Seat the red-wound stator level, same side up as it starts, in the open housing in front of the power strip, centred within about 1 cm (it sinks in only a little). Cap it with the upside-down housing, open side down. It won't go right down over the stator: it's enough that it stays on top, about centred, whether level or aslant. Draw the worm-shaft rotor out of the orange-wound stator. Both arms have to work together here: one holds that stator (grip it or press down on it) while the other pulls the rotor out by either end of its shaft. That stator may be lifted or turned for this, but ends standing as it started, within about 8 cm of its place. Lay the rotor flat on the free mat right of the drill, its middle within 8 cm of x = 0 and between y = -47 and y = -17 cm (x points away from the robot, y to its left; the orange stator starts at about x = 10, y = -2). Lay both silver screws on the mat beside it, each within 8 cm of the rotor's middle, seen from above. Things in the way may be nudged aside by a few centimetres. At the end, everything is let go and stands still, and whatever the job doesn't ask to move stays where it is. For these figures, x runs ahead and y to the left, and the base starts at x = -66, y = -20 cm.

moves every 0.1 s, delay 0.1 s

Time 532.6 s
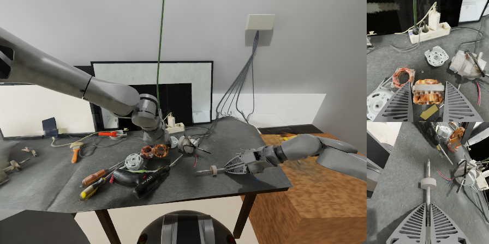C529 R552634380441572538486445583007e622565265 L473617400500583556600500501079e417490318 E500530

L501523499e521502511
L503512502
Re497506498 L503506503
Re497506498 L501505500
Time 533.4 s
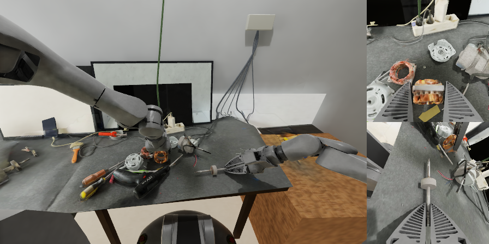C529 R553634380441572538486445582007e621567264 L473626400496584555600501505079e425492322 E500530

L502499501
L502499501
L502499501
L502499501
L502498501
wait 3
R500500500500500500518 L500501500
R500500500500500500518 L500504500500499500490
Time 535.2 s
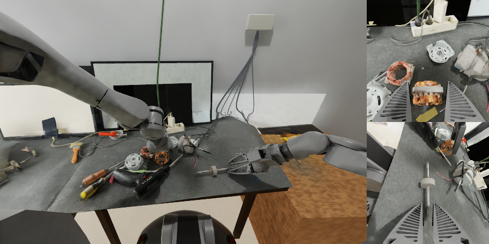C529 R556630378441571538487446583023e624563263 L474626401497583556600500506088e427492323 E500530

L499502499
L498502499
L498501499
L499501499
L499501499
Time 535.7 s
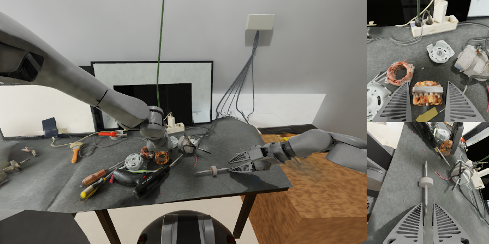C529 R556629378441572538487445583023e624562262 L474626401497583556600499506088e427491322 E500530

L499502499
R509493501497503499493 L498485496
R519486502495506498493 L497468493
R524490511492510495500 L490468495500503500500
R523498517488512494500e490508522 L482477498500506500500e486475482
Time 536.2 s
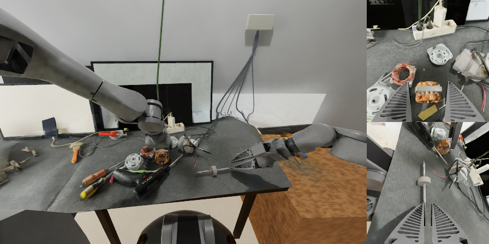C529 R561626378444575537490450586016e625560264 L473619399497583556600500506088e424487320 E500530

R519497523487513494500e484511533 L469494502499508500500e481485483
R516497527488514495500 L462503508500511501500
R517493530489514494500 L459511509500509501500
R518493530489514494500 L464513508499507500500
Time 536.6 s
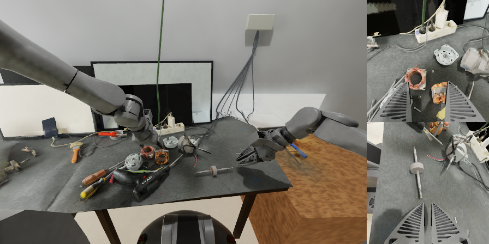C529 R569627384458586529503469595016e620562276 L461618401504583555600500493088e417482314 E500530

R517493531489514495500e482486548 L475510505499504500500
R518494532488514495500e480480550 L484506502
R524492539489514494500 L493503500
R524496542490514494500 L496502499e493504498
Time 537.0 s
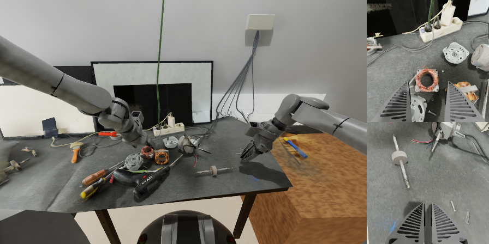C529 R577630393470594518519488597016e612558294 L452621403507584555599500488088e412484312 E500530

R521497539491512495500 L498501499e494504498
R518494537493511496500 L497503497
R511492528497507497500 L497504497
R503492519499503498500 L498503498
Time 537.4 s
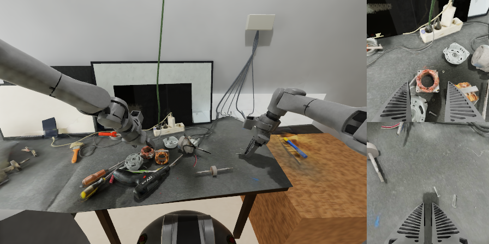C529 R587633404479597508534499594016e599548312 L452620403507583555599500488088e411484311 E500530

R500497508 L499503498
R499497504 L499503498
L498503498
L498502498
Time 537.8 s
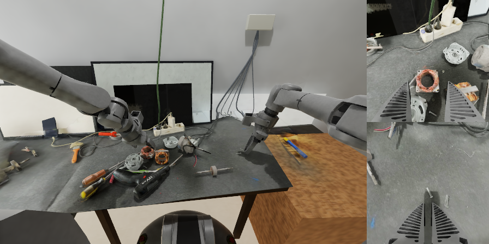C529 R587632408480598508536500593016e593545317 L452620403507583555599500487088e411485311 E500530

L498502498
L498502498
L498502499
L499502499
L499502498
L499502498
L499502498
L499502498
L499502498
L499502498
L499502499
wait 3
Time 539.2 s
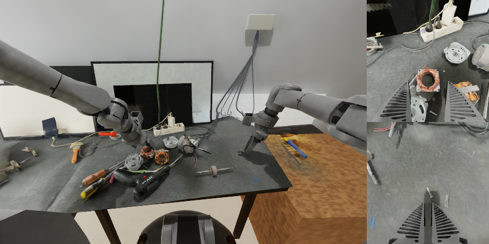C529 R588632408480598508536500593016e593545317 L452621403507584554599500488088e411485312 E500530

hold
L500502501
L500505503
L501505503
L502504504
Re503492501 L502504505
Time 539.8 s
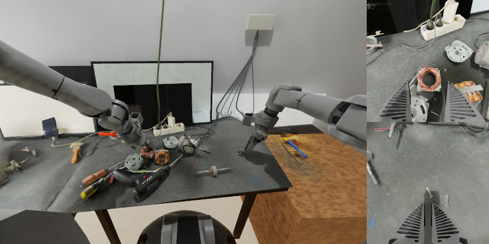C529 R588632408480598508536500593016e594545317 L451623403506584554599501488088e412486313 E500530

Re504491501 L502504505
R503494505 L503504505
R502496504 L503505505
R501499501 L502504504
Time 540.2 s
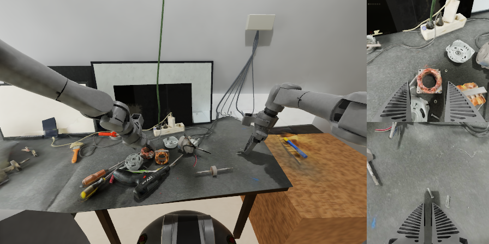C529 R587632407480598507535500594016e595543317 L451625405506584554599501488088e413487314 E500530

R499501502500500500516 L502504504
R497503503500500500516e497494504 L503504505
R495503503500500500510e497493504 L503504505
R495497508 L503504505
